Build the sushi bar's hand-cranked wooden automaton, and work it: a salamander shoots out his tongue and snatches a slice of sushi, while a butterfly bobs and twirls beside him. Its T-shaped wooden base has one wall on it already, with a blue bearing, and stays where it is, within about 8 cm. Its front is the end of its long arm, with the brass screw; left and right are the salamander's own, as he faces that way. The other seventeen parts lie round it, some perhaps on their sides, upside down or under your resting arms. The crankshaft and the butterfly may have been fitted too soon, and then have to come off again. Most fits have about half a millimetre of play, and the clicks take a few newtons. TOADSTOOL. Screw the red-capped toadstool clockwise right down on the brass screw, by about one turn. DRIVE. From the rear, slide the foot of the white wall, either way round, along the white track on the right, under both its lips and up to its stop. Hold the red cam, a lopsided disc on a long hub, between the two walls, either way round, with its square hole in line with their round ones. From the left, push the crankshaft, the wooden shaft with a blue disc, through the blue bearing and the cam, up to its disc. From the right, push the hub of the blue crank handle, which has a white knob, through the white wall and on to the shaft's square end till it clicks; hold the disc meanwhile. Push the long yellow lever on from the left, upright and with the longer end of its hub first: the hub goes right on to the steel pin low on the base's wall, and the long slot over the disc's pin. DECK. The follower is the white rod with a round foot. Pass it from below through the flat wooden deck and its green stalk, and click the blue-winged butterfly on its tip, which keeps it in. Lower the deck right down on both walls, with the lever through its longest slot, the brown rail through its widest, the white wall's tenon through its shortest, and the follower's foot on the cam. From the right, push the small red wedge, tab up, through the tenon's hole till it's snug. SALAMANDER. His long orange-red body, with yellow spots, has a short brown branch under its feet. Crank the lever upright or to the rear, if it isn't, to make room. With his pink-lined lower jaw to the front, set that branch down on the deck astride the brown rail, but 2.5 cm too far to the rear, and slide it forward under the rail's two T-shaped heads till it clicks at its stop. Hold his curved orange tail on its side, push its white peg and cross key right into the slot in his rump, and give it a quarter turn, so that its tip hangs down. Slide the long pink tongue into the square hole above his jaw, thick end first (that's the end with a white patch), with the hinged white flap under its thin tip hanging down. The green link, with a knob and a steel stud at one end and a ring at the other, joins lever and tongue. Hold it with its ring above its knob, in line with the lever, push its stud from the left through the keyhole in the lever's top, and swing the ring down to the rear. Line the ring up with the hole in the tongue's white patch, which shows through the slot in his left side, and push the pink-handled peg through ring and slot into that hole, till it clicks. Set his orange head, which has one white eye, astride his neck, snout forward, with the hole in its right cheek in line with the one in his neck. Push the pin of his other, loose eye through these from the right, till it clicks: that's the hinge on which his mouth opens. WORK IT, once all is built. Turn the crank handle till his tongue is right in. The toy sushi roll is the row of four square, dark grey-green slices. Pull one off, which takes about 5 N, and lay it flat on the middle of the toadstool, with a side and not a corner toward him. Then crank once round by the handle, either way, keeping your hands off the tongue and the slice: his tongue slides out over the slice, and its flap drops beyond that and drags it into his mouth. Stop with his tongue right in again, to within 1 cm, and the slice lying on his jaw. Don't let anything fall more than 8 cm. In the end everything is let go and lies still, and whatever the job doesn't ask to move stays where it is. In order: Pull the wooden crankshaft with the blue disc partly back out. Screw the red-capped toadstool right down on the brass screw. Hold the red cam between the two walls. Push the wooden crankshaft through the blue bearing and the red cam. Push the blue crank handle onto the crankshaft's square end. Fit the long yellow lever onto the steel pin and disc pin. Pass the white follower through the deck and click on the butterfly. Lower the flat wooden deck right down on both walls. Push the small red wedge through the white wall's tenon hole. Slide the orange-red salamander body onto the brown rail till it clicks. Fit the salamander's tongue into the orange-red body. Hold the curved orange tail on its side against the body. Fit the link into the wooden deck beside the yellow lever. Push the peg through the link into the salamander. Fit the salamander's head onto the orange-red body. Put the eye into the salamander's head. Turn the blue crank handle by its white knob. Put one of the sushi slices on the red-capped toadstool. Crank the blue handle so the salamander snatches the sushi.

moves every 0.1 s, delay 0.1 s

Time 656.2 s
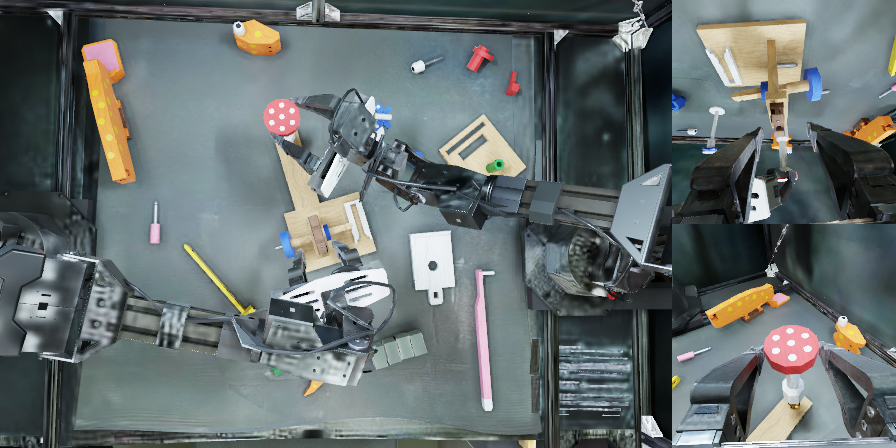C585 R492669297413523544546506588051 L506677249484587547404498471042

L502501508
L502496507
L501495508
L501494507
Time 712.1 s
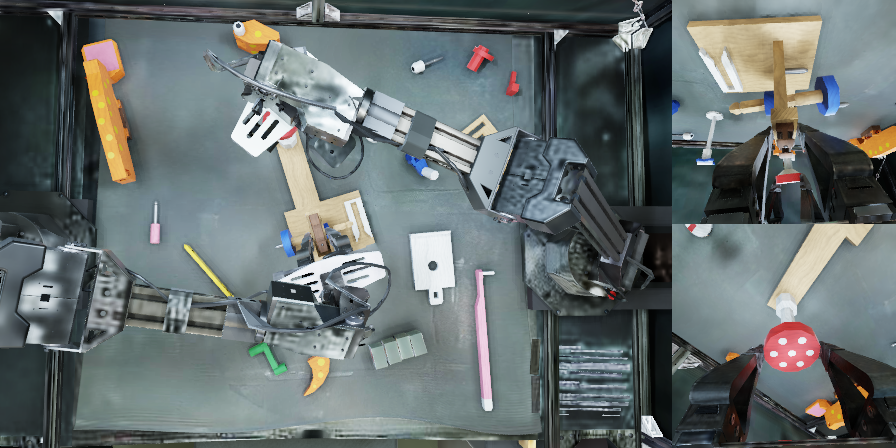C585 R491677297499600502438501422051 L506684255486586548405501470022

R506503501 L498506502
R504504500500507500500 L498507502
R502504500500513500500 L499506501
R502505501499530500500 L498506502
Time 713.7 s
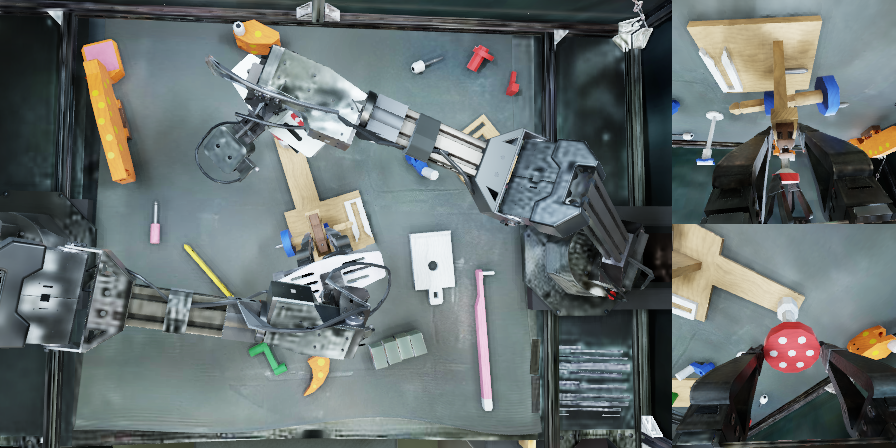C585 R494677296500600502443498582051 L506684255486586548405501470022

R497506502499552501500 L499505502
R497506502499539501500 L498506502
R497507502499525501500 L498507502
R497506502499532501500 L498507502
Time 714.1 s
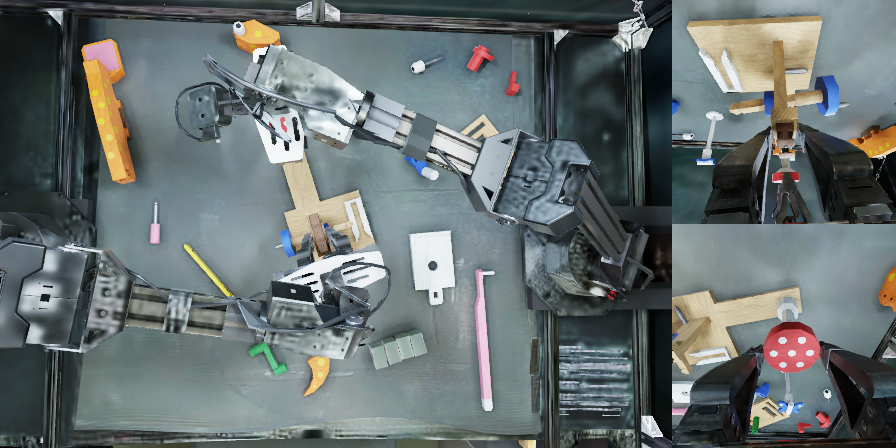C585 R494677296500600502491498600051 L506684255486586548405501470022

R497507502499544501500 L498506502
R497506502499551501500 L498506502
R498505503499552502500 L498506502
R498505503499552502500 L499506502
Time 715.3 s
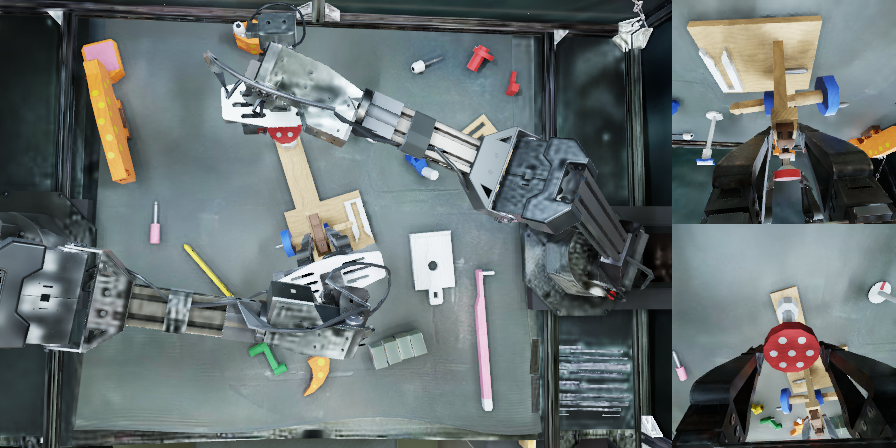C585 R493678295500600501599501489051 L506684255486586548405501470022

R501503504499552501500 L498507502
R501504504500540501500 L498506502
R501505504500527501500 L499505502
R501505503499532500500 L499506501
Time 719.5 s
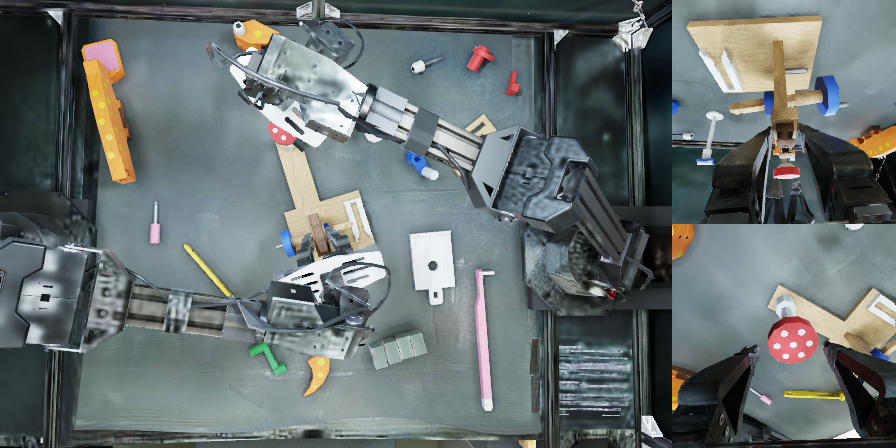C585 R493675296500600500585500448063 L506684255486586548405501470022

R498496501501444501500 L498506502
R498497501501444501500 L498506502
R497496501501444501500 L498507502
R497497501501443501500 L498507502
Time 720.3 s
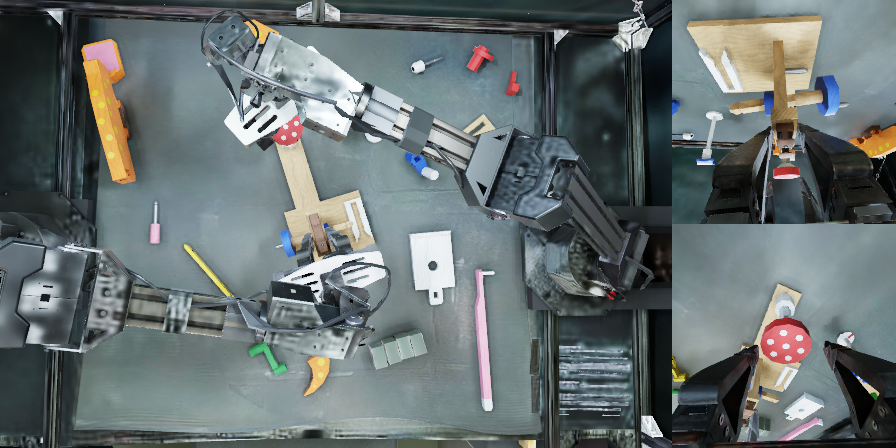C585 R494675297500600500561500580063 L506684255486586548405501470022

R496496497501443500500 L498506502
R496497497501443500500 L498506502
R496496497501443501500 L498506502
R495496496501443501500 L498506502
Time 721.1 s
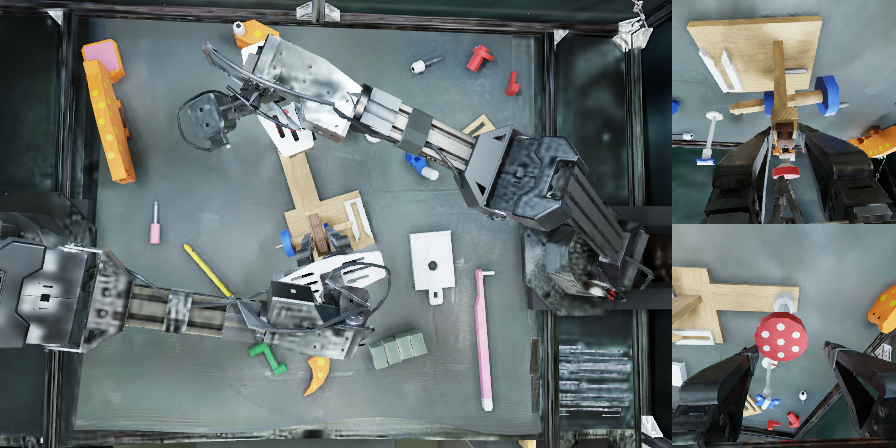C585 R494676298501600501463500593063 L506684255486586548405501470022

R497492495501498502500 L498506501
R497493494 L498507502
R497493495 L498506503
R497493496 L498506502
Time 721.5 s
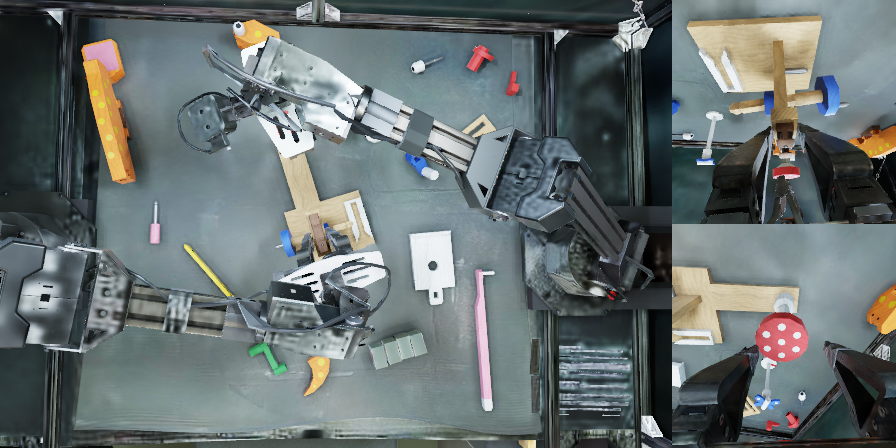C585 R493676297501600501462499592063 L506684255486586548405501470022

R498495498 L499506501
R500496500 L498506502
R500497501 L498507502
R500498500 L498507501
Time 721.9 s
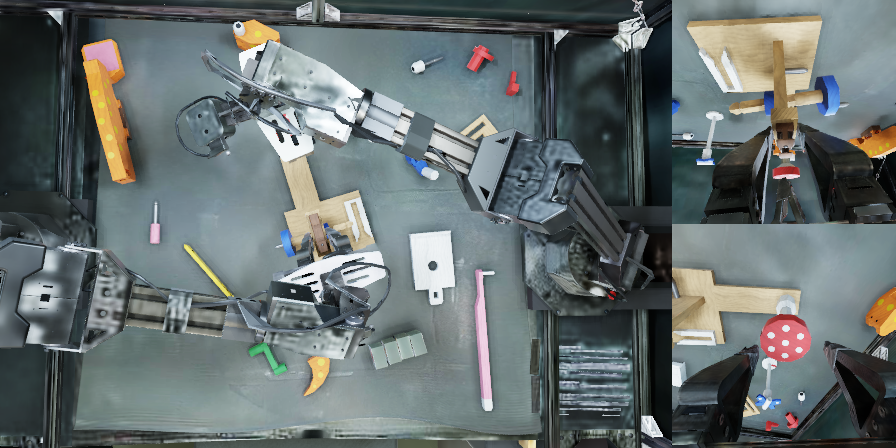C585 R493675296500600502461499592063 L506684255486586548405501470022

L498506501
L498506502
L498506502
L498506502
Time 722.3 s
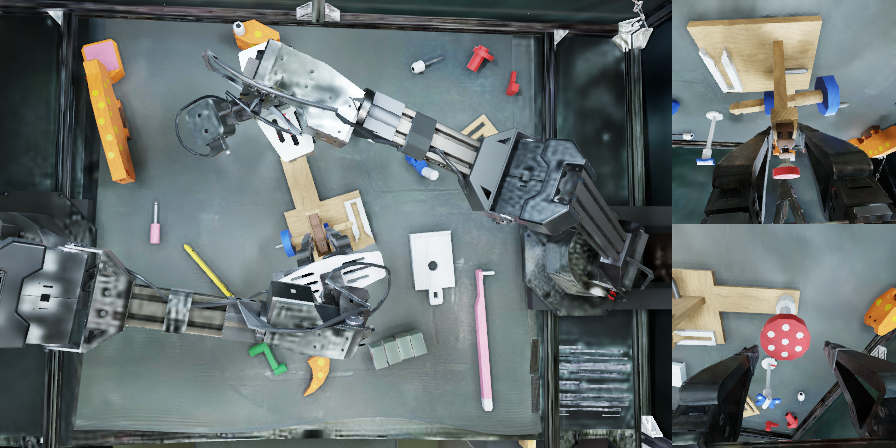C585 R493674296499600502461498592063 L506684255486586548405501470022

L498506502
L499506501
L498506502
L498506502
R500503498500503500500 L498506502
R500507496500506500500 L499506501
R500510496500505500500 L499506501
R500511497 L499506502
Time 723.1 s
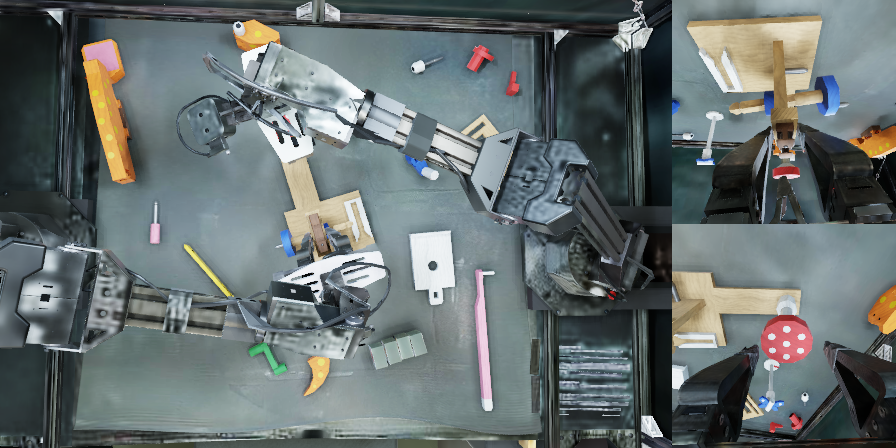C585 R493677296500600501465499594063 L506684255486586548405501470022

R499507497 L498506502
R499507497 L498506502
R499507498 L498507502
R499504498500500500495 L498507502
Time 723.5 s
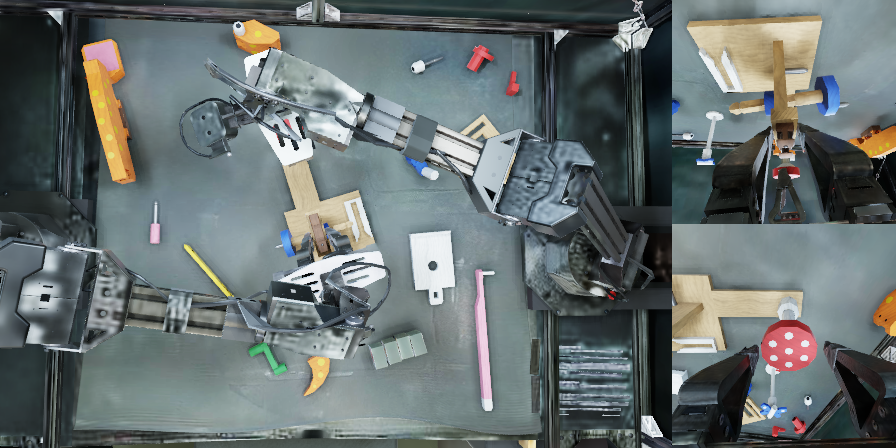C585 R493679296500600501465499594063 L506684255486586548405501470022

R499502498500500500495 L498506502
R499501497500500500494 L499506502
R499501498500500500494 L499506502
R499500498500500500494 L498506502
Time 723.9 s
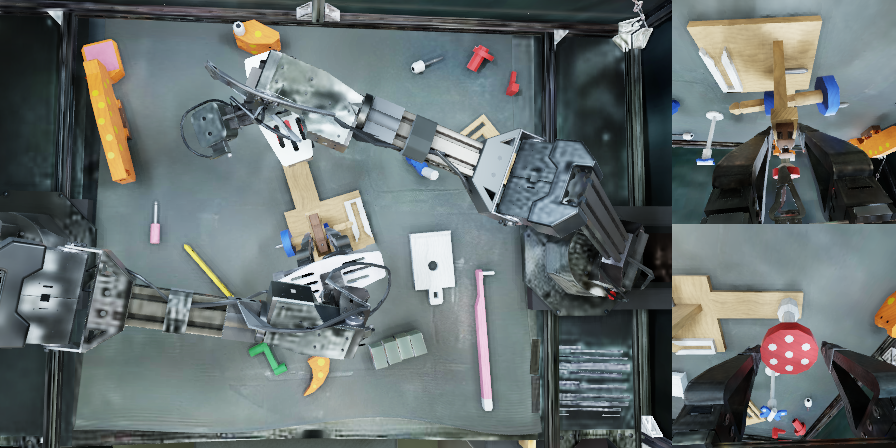C585 R493680296500600501465499594054 L506684255486586548405501470022

R499500498500500500494 L498507501
R499499498500500500494 L498506502
R499500499500500500494 L498506502
R499500499500500500495 L499506502
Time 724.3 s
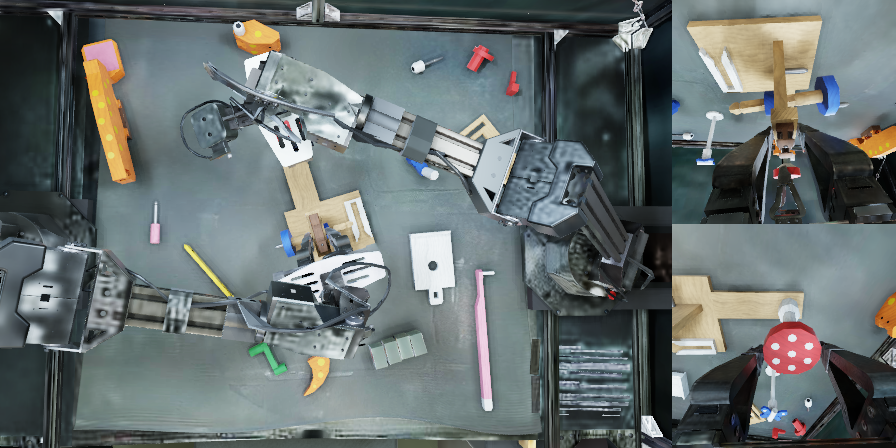C585 R493680296500600501465499594051 L506684255486586548405501470022

R499500499500500500495 L499506502
R499500500500500500507 L498506502
R498499502 L498507502
R498500503 L498506502
R497500504 L498506502
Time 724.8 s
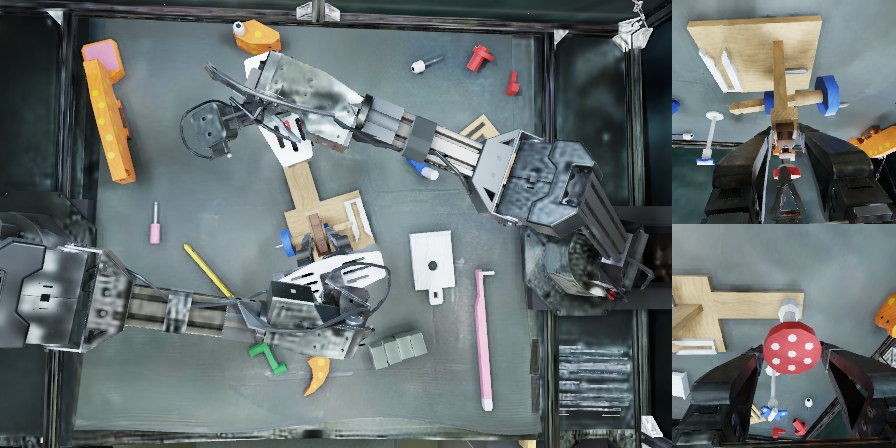C585 R493680296500600501465499594051 L506684255486586548405501470022

R497501504500506501500 L499506502
R498501503500512501500 L498506502
R499502504500527501500 L499506502
R498501504500539502500 L498506502
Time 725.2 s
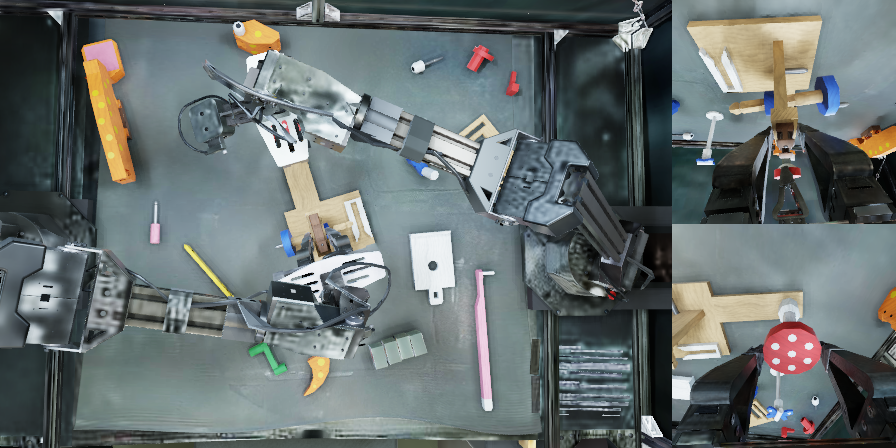C585 R493680296500600501481499598051 L506684255486586548405501470022

R498502503500545502500 L499506501
R499502504499547501500 L498507501
R499501504500547502500 L498507502
R499501505500547502500 L498507502
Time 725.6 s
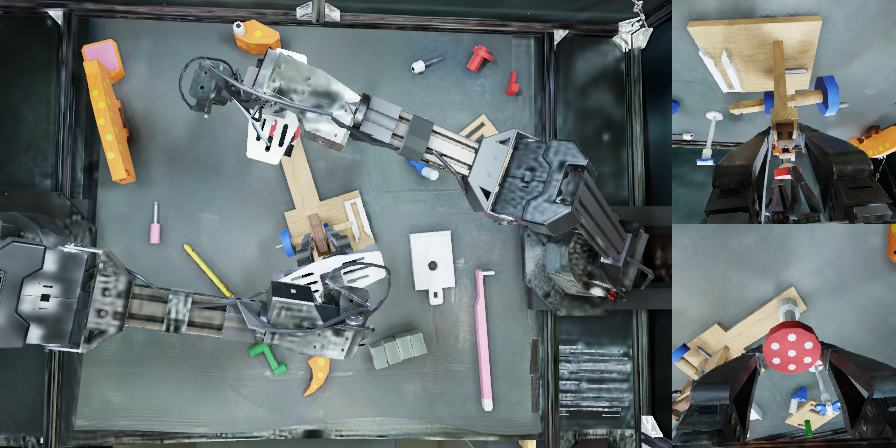C585 R493680295500600501540499592051 L506684255486586548405501470022

R499502504500535501500 L498506502
R500503505500523501500 L498506502
R500503505499529501500 L498506502
R500503505499540501500 L498506502
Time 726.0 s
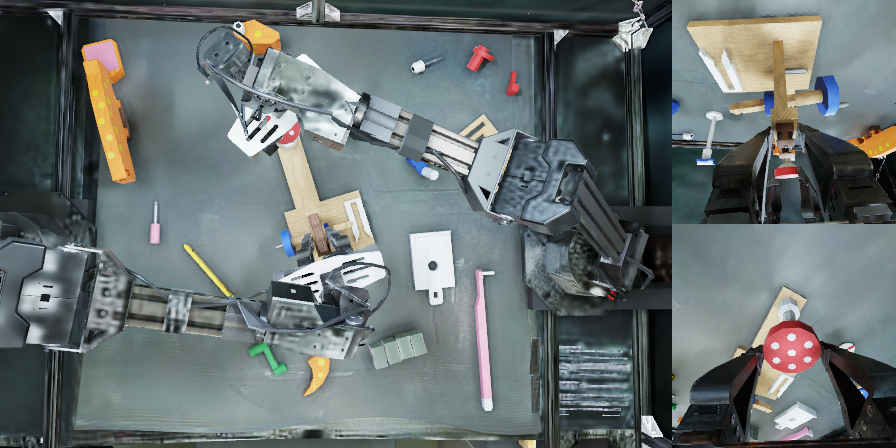C585 R493680295499600502574499567051 L506684255486586548405501470022

R500503505499546501500 L499506502
R500503505500547501500 L498506502
R501503505500547501500 L499505502
R501502506500547501500 L498506502
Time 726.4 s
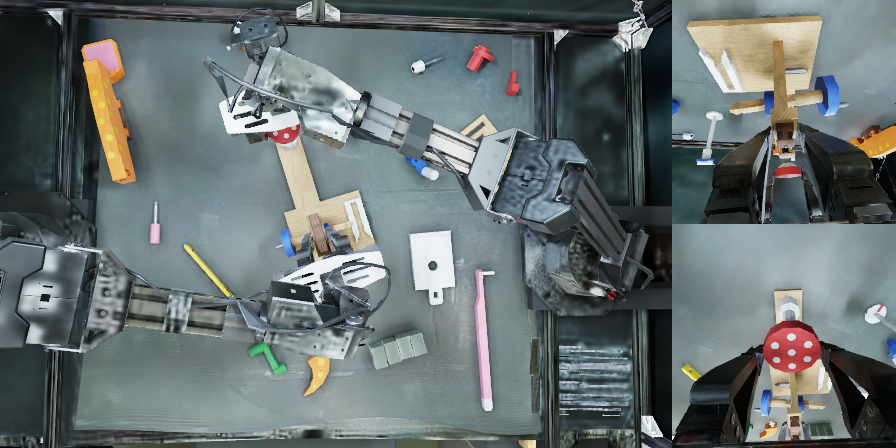C585 R492680295499600501599501513051 L506684255486586548405501470022

R502503506500535501500 L498507502
R502503505500524501500 L498506502
R502502505500530501500 L499505502
R503503504499540500500 L498506502
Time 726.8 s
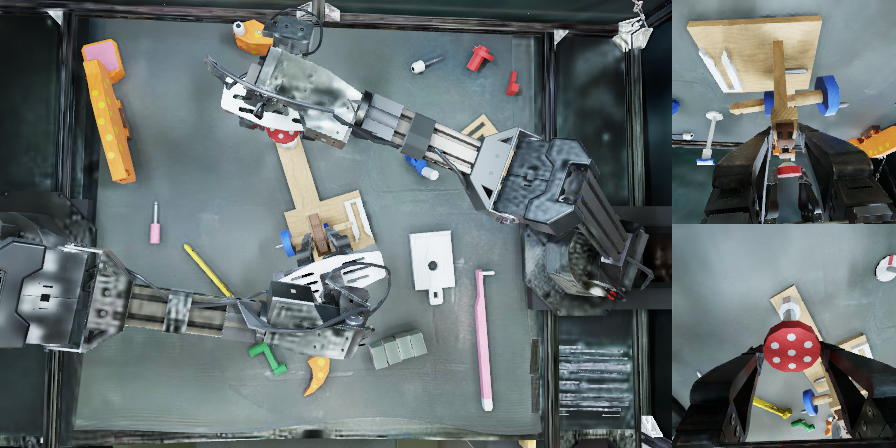C585 R492680295498600502596502471051 L506684255486586548405501470022

R503502505499546500500 L499506502
R503502505499547500500 L499506502
R504502505499547500500 L498507502
R504503505499547500500 L498507502
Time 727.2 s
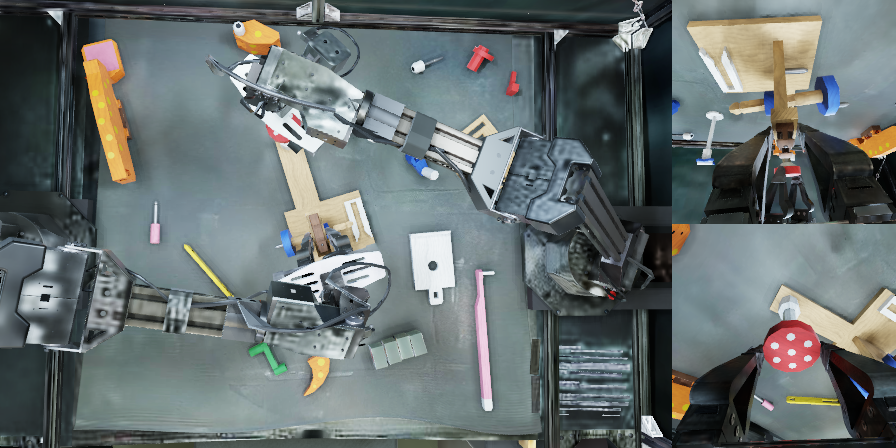C585 R492680296499600502563502422051 L506684255486586548405501470022

R503503504500530500500 L498507501
R503503504500513500500 L498506502
R504502504500504499500 L498506502
R504502504 L499506502
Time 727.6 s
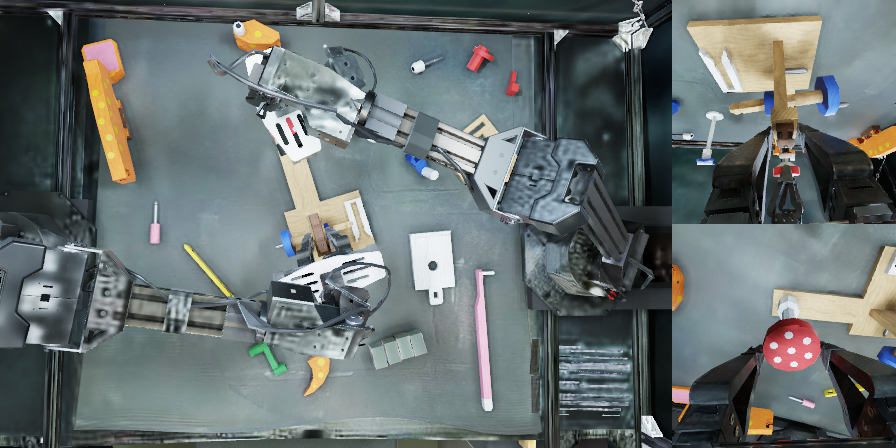C585 R492680296498600502542502409052 L506684255486586548405501470022

R503503504 L499506502
R504503503 L498506501
R503502503 L498507502
R503503502 L498507502
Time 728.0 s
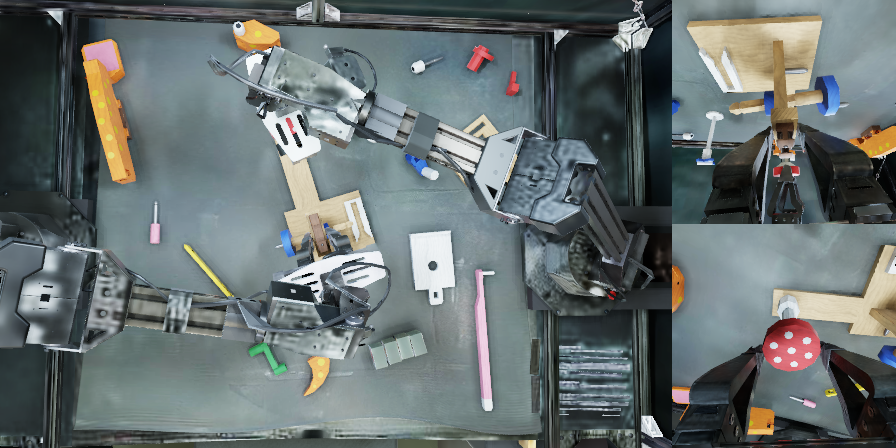C585 R492680296498600502542502409052 L506684255486586548405501470022

R502502502 L498506502
R502503501 L499506502
R502502501 L499506502
R502502502 L498506502
R502502501 L498507502
R502502502 L498506502
R502502502 L499506501
R502501502 L499506502
R502501502 L498507502
L498507502
R501501502 L498507502
R501501502 L498506502
L499506502
R501502502 L499506501
R501502501 L498507502
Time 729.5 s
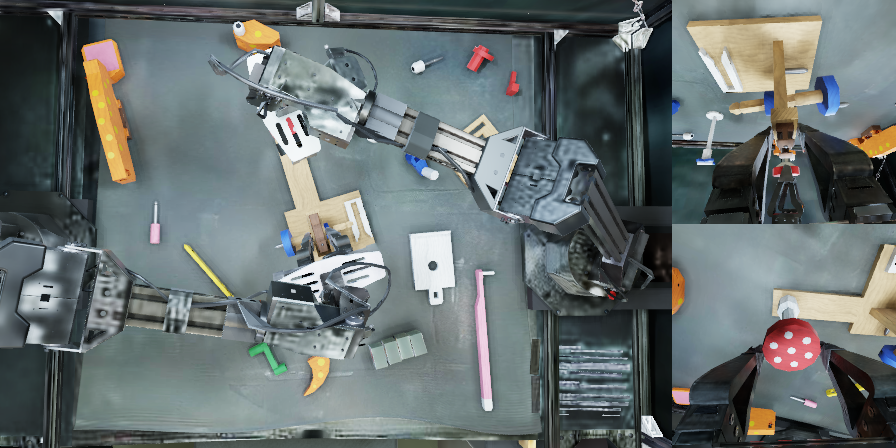C585 R492680296499600502541502409052 L506684255486586549405501470022

R500501500 L499503501499500501490
R499499500 L500499500500500500490
R499500500500500500514 L501500500500500500515
R497499499500499501512 L500500500500499500515
R495500498501498502507 L500500499500499500512
R493499496501498502500 L501499496
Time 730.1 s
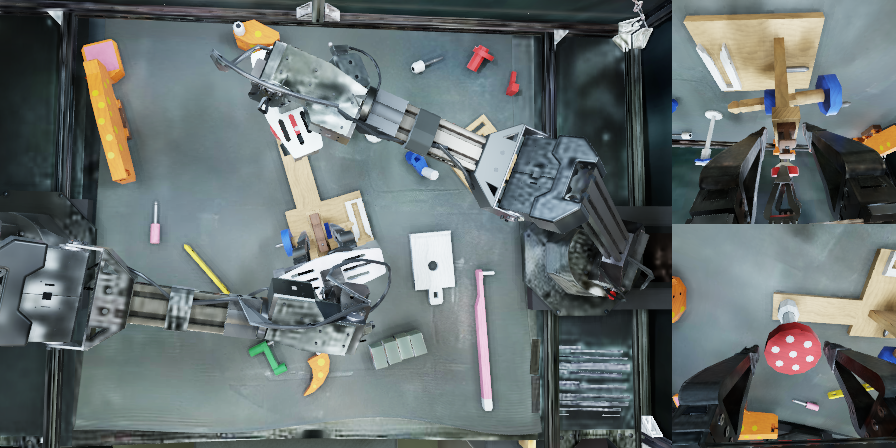C585 R494681297501600501539500408062 L506685257485586549405501469035

R493498496501498502500 L501500493
R492497495501497503500 L502499492
R492497496501497503500 L502499493
R500488498 L503488488
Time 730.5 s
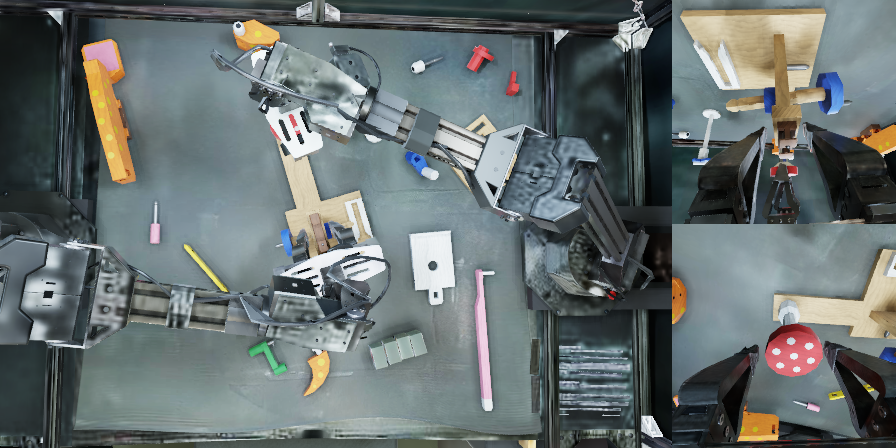C585 R493681297500600502539501408062 L506685257484586549405501469035

R507478500 L504479484
R513470503 L506472480
R516465504 L506470480
R512475505 L505480486
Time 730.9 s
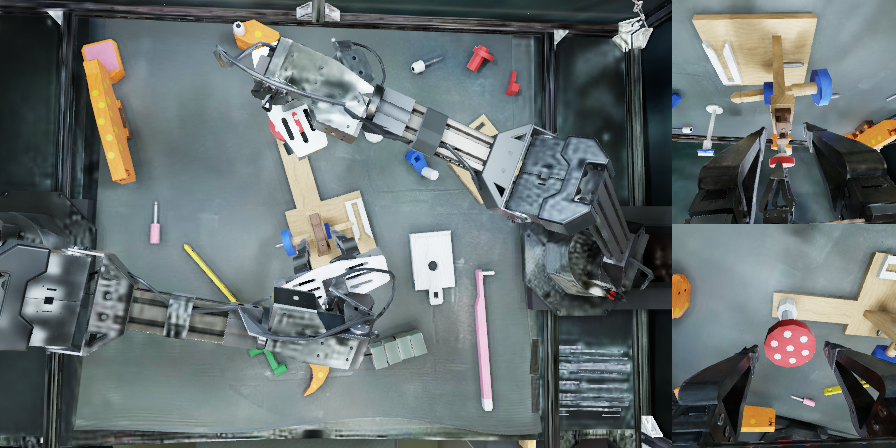C585 R495674297499600502541502409062 L507677252484586549405501468035

R508486505 L504489492
R504493503 L503495497
R503493502 L503496498
R503494502 L502497498
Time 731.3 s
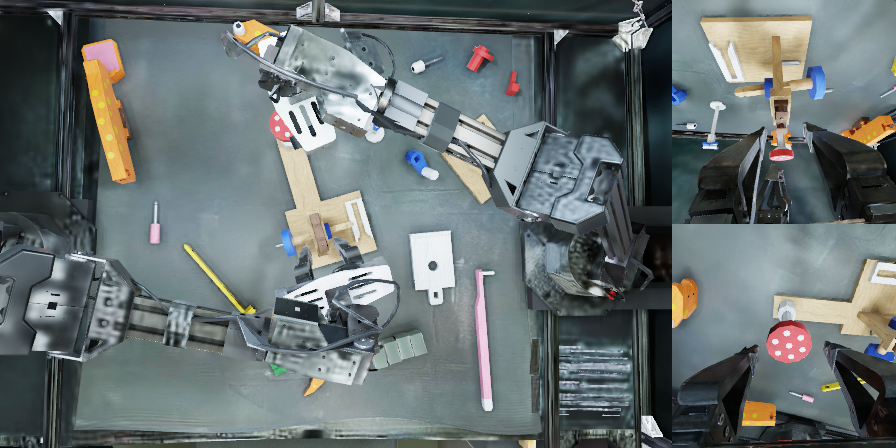C585 R497672298500600502541502409062 L507675250484586549405501468035

R502494502 L503497498
R502495502 L502498498
R502498501 L501499498
R502498501
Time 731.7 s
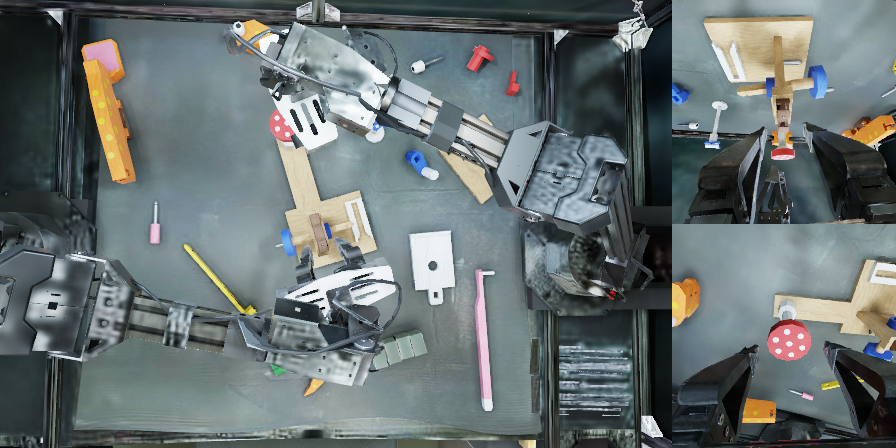C585 R497671298499600502541502409062 L508675250485586549405501469035

hold
hold
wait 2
R500501500500500500495 L494487504497498496500
R500501500500500500495 L488473508495496491500
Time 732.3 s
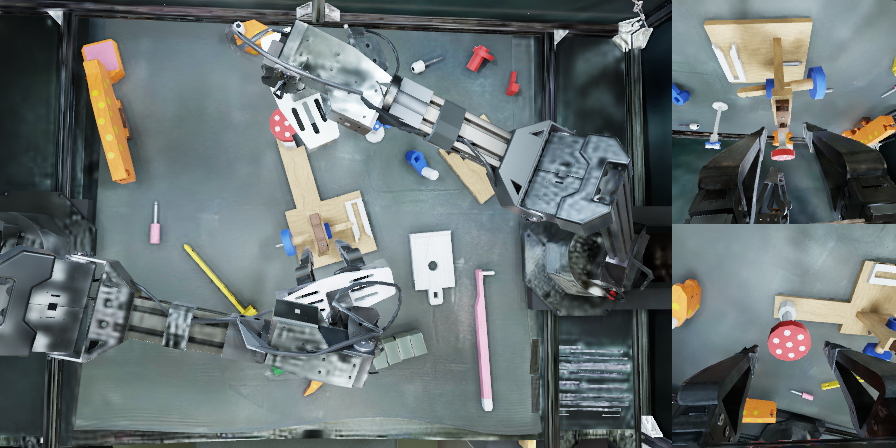C585 R498671298499600502541502409061 L507675249486587548405501470035

R499500501500500500494 L484464511494493489500
R499499499500500500494 L480461515494491488500
R499500500500500500494 L477464517493491488500
R499500501500500500494 L477467516494491488500
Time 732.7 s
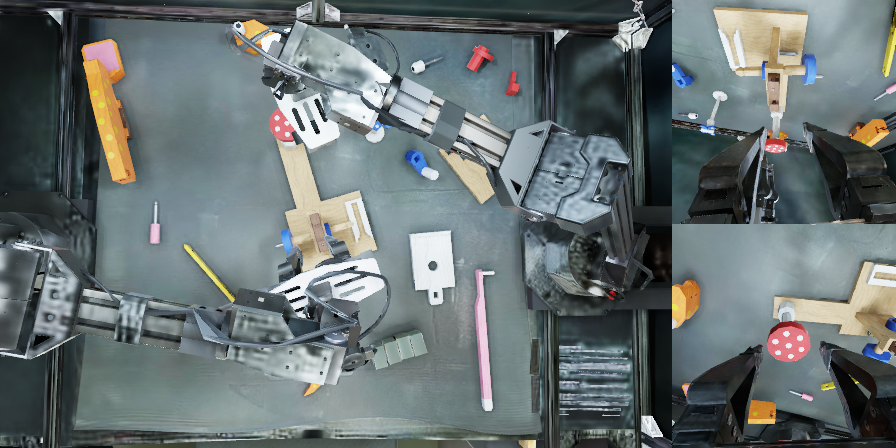C585 R498671298499600502541502409052 L502663251495591541408511463035

R498499500500500501494 L475469516494491488500
R499500501500500500494 L472470514493491488500
L474473513493492490500
L472475513493491489500
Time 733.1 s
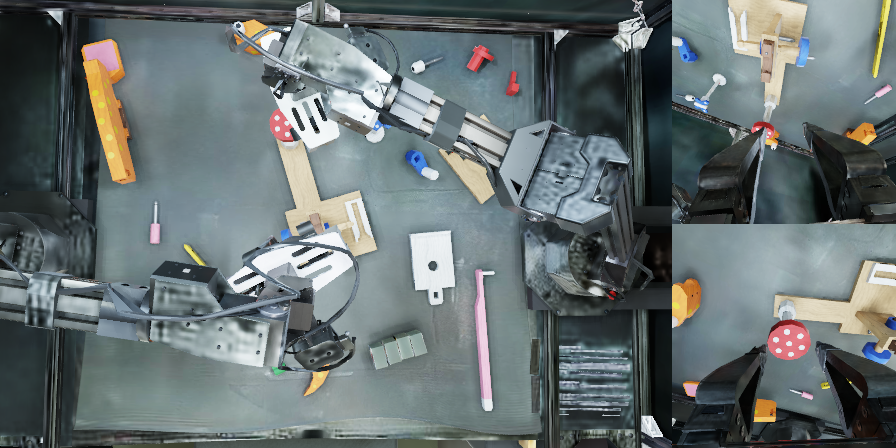C585 R497670298498600502541502409045 L494651255505594533413521455035

R500503500 L469477512493490489500
R500504500 L472480510494491490500
R500503485501497498500 L473484509494492491500
R500503470501494496500 L473488508494492491500
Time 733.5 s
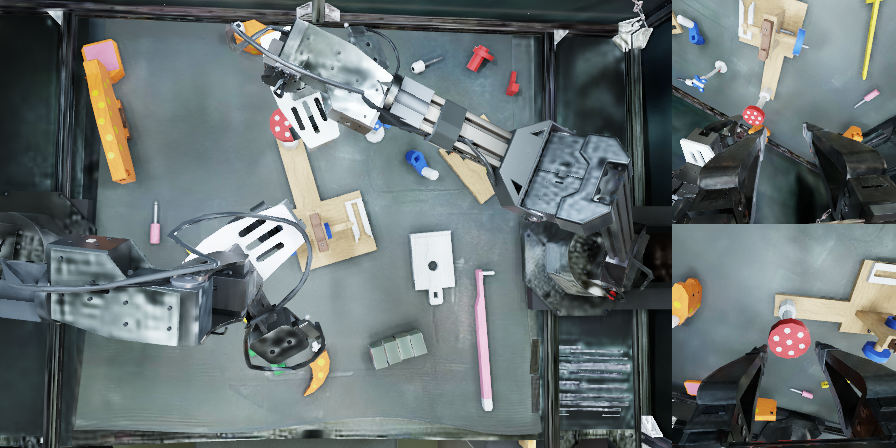C585 R498670298499600502541502409045 L485643257515595527421528446035

R500501458502491495500 L472487509494492490500
R498495460502492497500 L479492507495494493500
R501493460503492498500 L479494507495493494500
R505495461503491497500 L477496506494492493500
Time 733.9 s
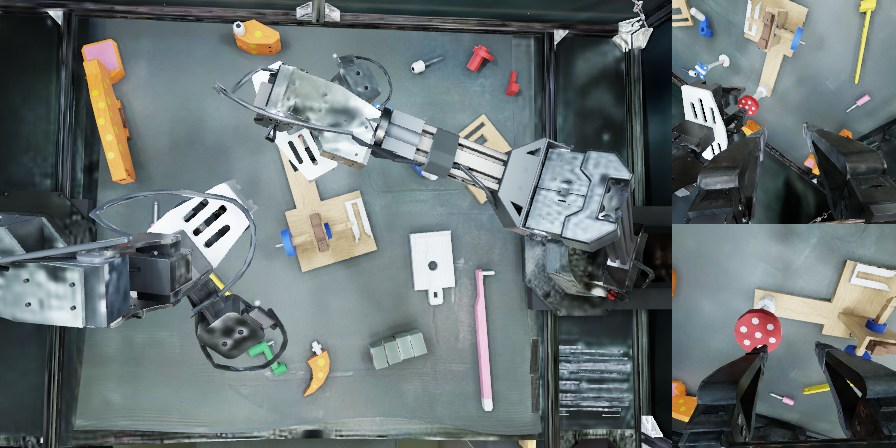C585 R498672286504600504550501413045 L477638258523595523427533439035

R507494458503491496500 L474494505493492491500
R504495464502493497500 L480497505495493494500
R507496464503492497500 L480499504495494494500
R510496462503491497500 L477502503494493494500
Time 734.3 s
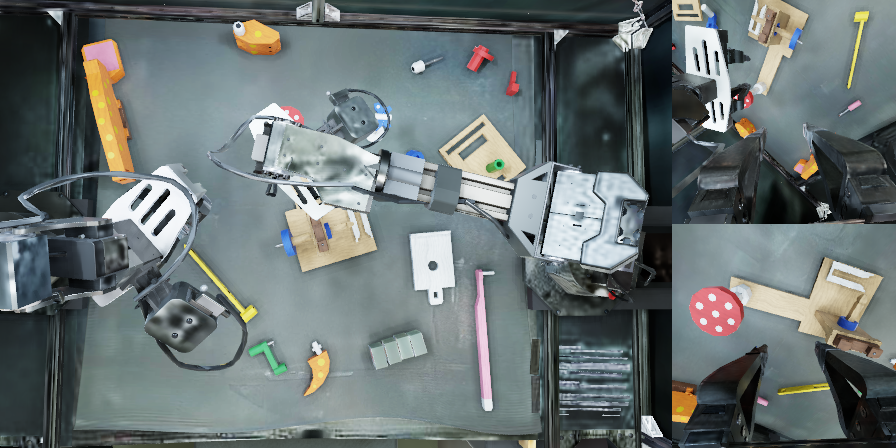C585 R500672274508599507558501419045 L469634258532593518435536433035

R512497458504490496500 L474500504494492492500
R508497464503492497500 L481502504495493494500
R511498464503492497500 L482503502495493494500
R515499464504491497500 L480505501494493494500
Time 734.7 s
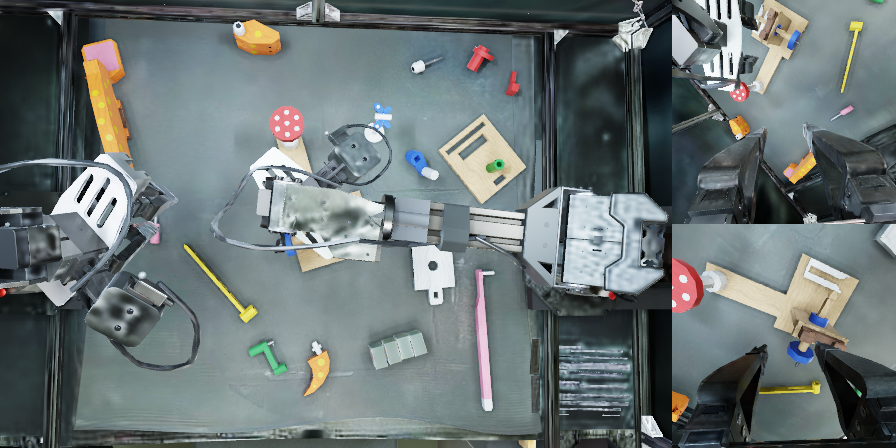C585 R503672262512599511567501425045 L462631258540590515443538427035

R517499461505490497500 L477504501493493492500
R513498466504492498500 L483506502494494495500
R515499467504491498500 L493508503497495499500
R520502467504490497500 L499510502498497502500
